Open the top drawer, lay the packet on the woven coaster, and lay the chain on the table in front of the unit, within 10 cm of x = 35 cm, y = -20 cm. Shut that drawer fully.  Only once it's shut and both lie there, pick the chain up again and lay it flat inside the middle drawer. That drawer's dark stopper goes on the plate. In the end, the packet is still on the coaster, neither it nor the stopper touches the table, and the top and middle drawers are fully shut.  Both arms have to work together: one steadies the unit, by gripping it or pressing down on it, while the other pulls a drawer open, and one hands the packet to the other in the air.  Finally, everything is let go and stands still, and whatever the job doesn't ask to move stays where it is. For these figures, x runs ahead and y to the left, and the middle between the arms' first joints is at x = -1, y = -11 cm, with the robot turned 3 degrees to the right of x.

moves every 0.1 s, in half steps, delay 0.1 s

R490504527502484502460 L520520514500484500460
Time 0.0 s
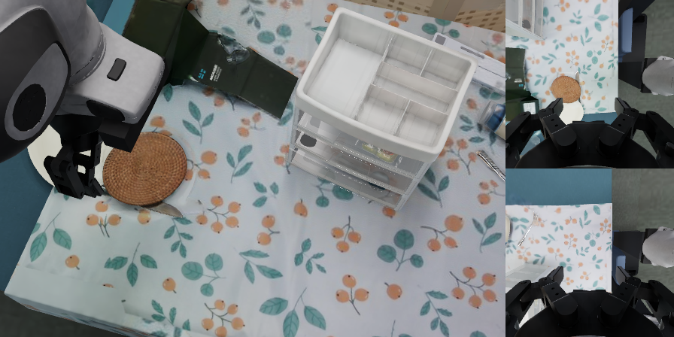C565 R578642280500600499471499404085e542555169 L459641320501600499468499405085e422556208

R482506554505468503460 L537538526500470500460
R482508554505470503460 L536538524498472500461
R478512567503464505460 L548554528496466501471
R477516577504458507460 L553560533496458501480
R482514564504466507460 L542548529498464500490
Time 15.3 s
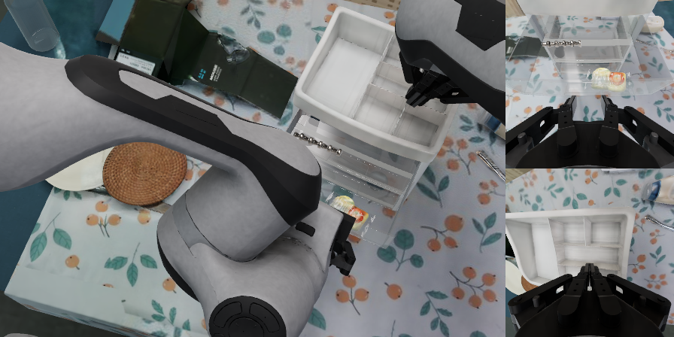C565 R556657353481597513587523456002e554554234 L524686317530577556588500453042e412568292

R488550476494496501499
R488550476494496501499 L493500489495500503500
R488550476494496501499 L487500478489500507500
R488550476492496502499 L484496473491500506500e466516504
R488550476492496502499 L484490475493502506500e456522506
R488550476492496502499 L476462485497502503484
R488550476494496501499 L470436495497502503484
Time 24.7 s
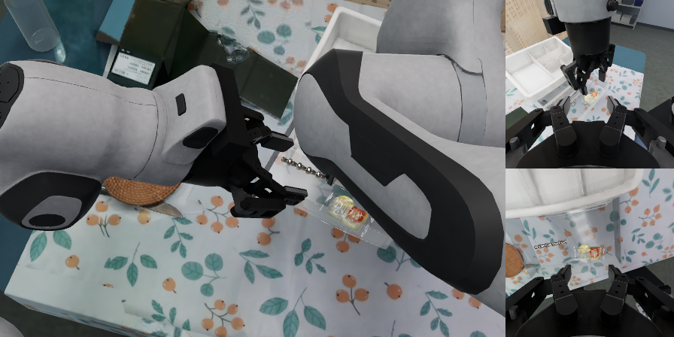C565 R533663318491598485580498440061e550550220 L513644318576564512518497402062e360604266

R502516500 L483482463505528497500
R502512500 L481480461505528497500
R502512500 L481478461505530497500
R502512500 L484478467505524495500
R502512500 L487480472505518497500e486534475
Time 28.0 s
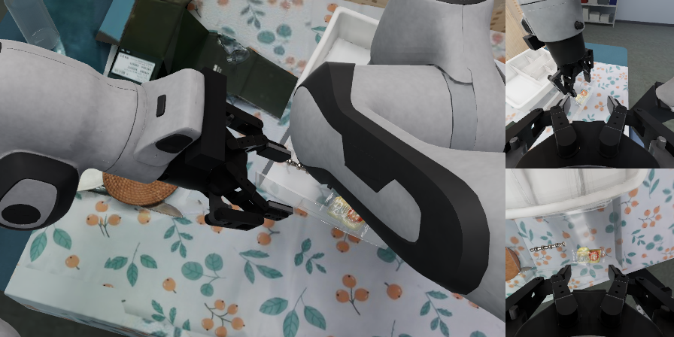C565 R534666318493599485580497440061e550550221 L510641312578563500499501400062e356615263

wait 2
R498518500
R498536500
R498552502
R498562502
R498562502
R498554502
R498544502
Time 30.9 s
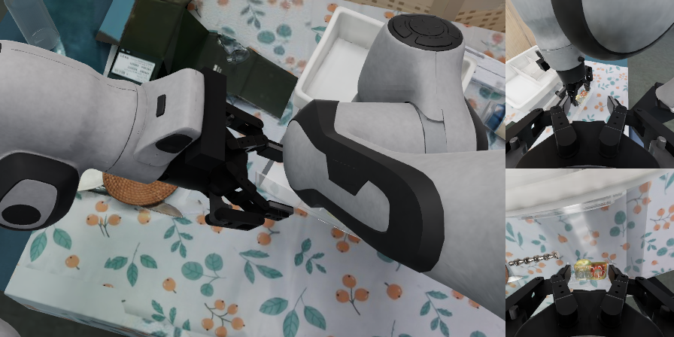C565 R533681319493599485580497440061e549552229 L510641312578562500499500400062e356615263

R500498500500502500460
R500498500500502500460
R502498498500500500460
R505500495498500498460
R505502495498500498460
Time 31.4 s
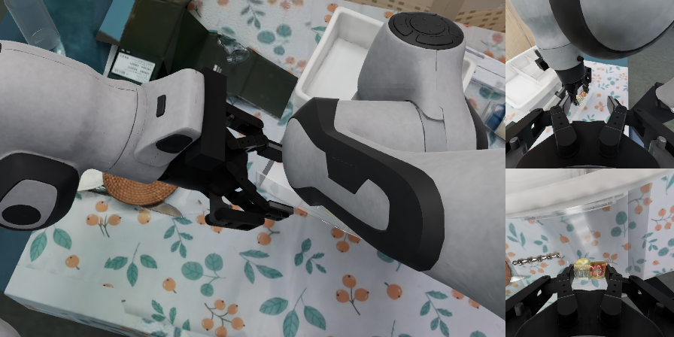C565 R533680319492599486580498440049e549552229 L510641312578562500499501400062e356615263

R503502493498500498460
R503502493
R503502493
R503502493
R503502495
R503458495
R503414495
R500376498502496502490
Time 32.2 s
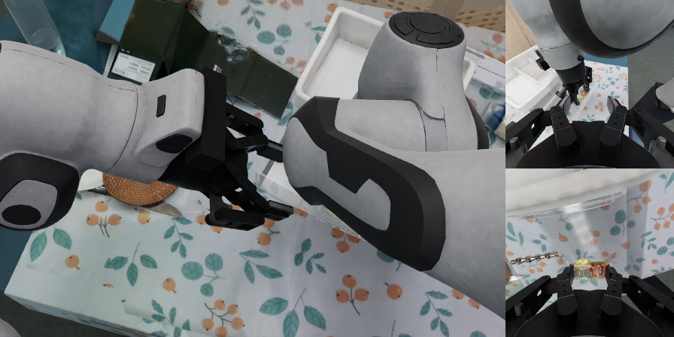C565 R533679318492598484580497440049e549552228 L510641312578562500499501400062e356615263

R496350501508492506490
R487366497515482513490
R482396492519474522490
R475430487521468528490
R474456483521466530490
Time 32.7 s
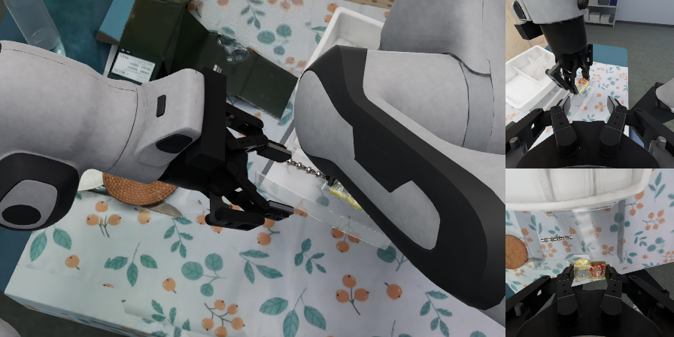C565 R532659318487599488585505448049e550549216 L510641312578562500499501400062e356615263

R475470481522464532490
R472474486524464531490
R471476488526464533490
R469474491528466533490
R469474491528468531490
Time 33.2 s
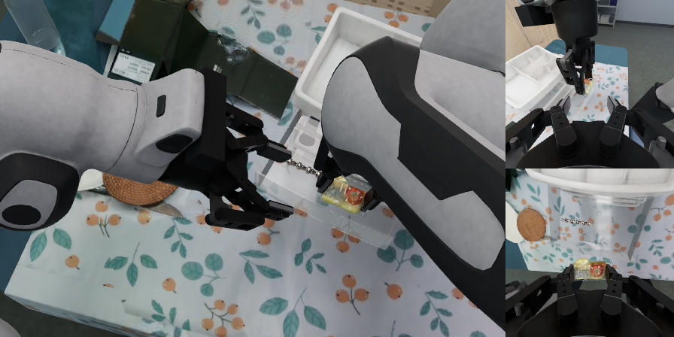C565 R528654315470595493592526470049e552548209 L510641312578562500499501400062e356615263

R472476492525472527490
R474478496522476524490
R477478497521478522490
R477480497521478522490
R477478497521478522490
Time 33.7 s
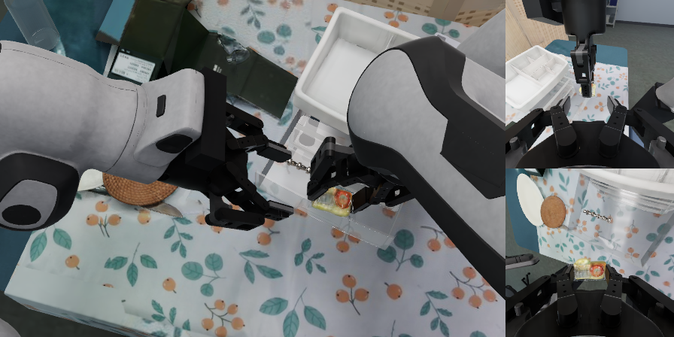C565 R524652312457590496590543490049e554548205 L510641312578562500499501400062e356615263

R481480498516484517490
R485482499513492511490
R488484501508496506490
R490484502507498505490
R490484502505500505490
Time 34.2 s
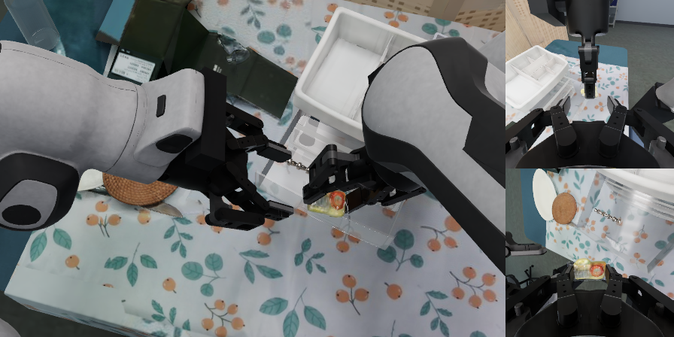C565 R522652311451587497587549499049e554548204 L510641312578562500499501400062e356615263

R491486504505500505490
R495488503505500503490
R497492503
hold
hold
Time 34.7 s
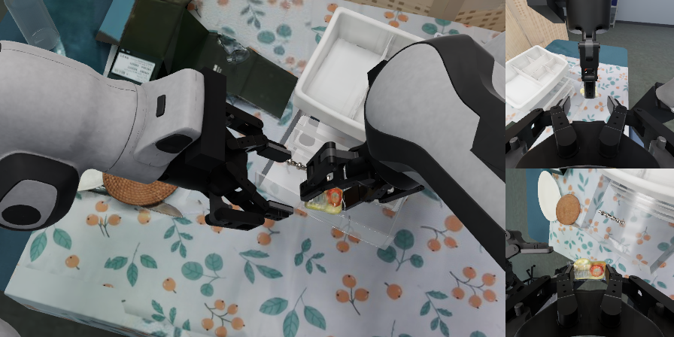C565 R521650312450586499586550501049e555548203 L510641312578562500499501400062e356615263

hold
R500504502
hold
hold
hold
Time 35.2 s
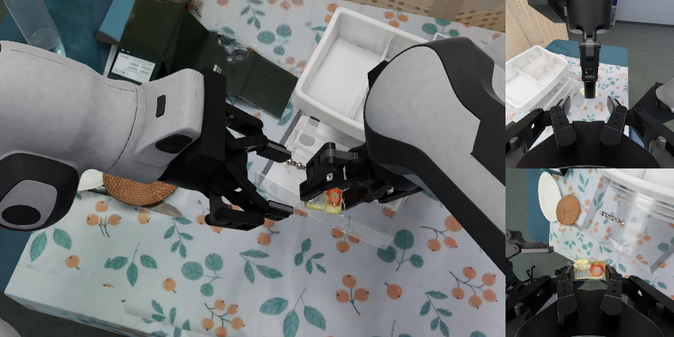C565 R521650312450587499587550501049e555548202 L510641312578562500499501400062e356615263

hold
L516512500
L531524499
L541532499
L545534498
L541530501
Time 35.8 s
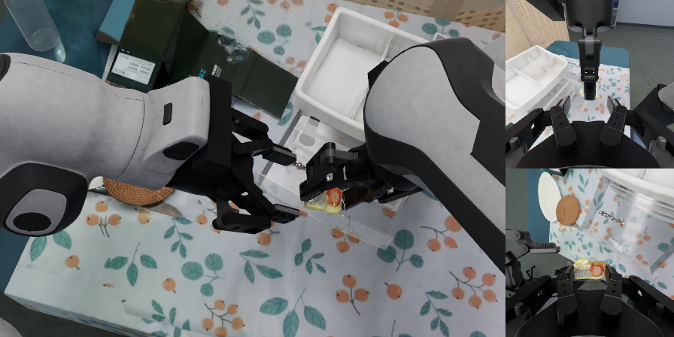C565 R521650312450587499587550501049e555548202 L513644312579561501500501400062e357614265

L534524506
L528518514
L526516517
L524514515
L526516515
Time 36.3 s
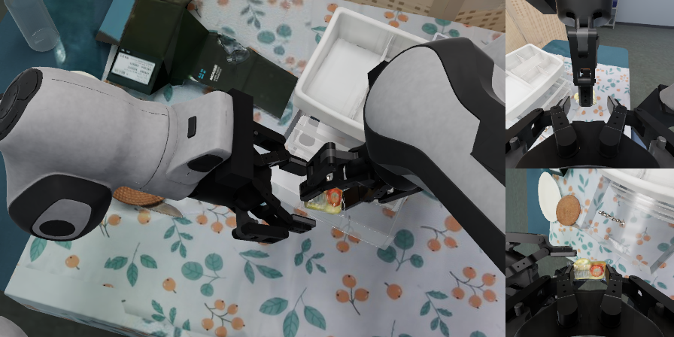C565 R521650312450587499587550501049e555548202 L517647311579561500499500400062e360609271

L525516513
L522512514
L517508512
L513504513500500502460
L511502512500500502460e511496520
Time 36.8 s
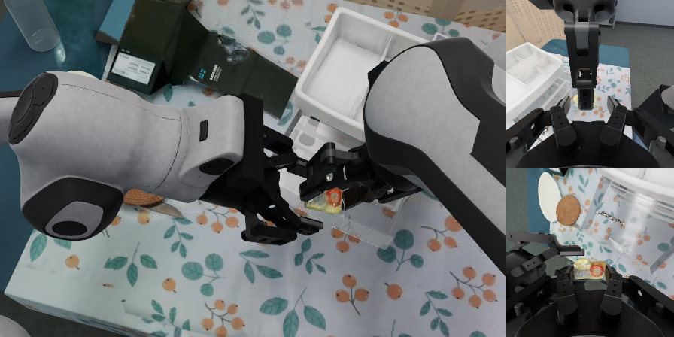C565 R521650312450587499587550501049e555548202 L520649311579562500499500400060e362607274

L511502512500500502460
L511502512500500502460
L513502503498502502462
L512502499498502502466
R496498499 L510500498498502502466
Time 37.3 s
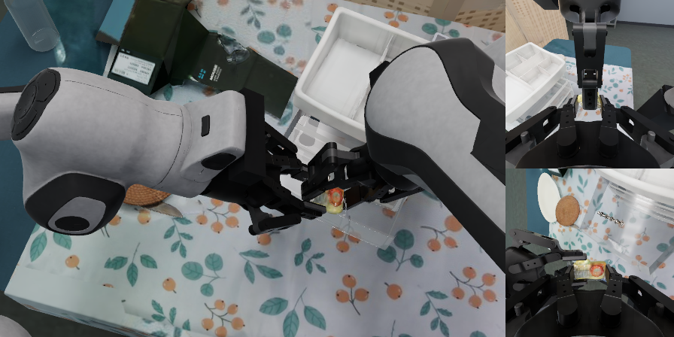C565 R522650312450587500587550500049e555548202 L520649313579562500500501400034e362607275

R493498497 L505500497498500502466
R491496498 L505500497
R491496498 L505500497
R491496498 L503500497
R491496498 L503500497
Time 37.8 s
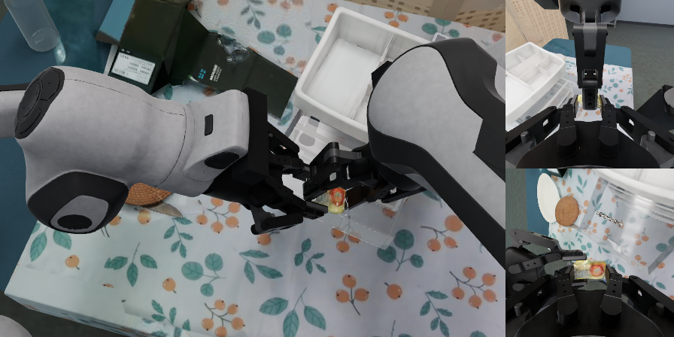C565 R522650312450587500587550500049e555548203 L520649313578562500500500400034e363606276

R491496498 L503500497
R491496498 L503500497
R491496498 L503498497
R491496498 L503498497
R491494498 L503498497
R491494498 L503498497
R491494498 L503498497
R491494498 L503498497
R491494498500498502522 L503498497
R491494498500498502522 L503498497
R491494498500498502522 L503498497
R494496499500500500515
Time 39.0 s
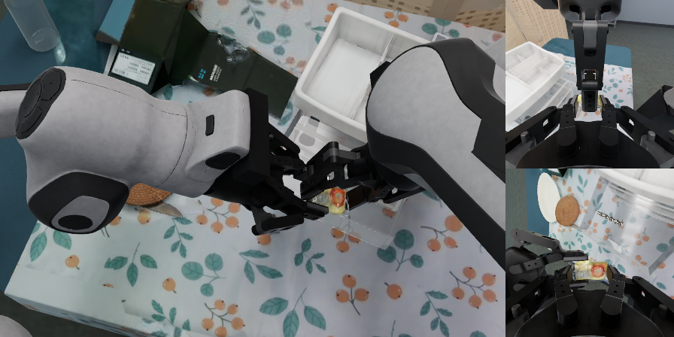C565 R522650312450587500587550501060e555548203 L521650312578562500500500400034e363606276

R500496500500500500506
R504496499 L497498505
R504496499 L495500505
R504498499 L495500503
R503498497 L495502503
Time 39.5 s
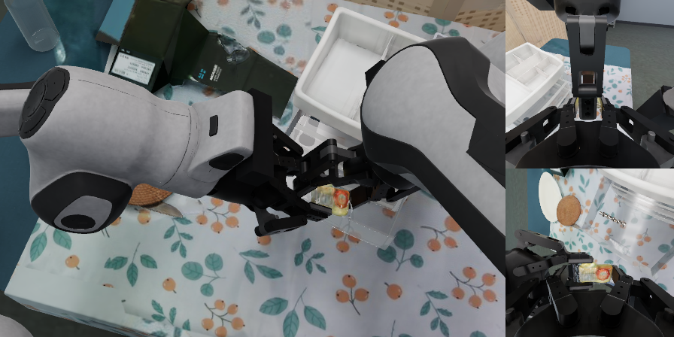C565 R521650312450587500587550502070e555548203 L521649312578562500500500400034e364606277

R503500497 L495502503
R503500497 L497502503
R503500497 L496502501
R503500497 L496502501
R503500497 L496502499
R518474496
R530448497
R545424498
